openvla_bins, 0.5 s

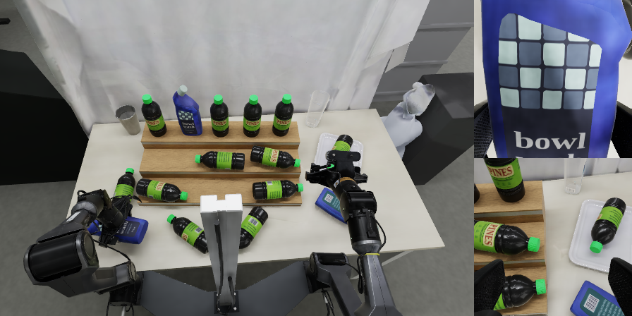R 274 29 803, 2 -34 94, 100 5 0, 85. L -390 237 910, -2 55 84, 21 -82 54, 86. Camera 976, 0 -56 -83

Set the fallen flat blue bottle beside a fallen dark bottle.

128 128 128 128 128 128 221 135 136 147 124 123 119 147
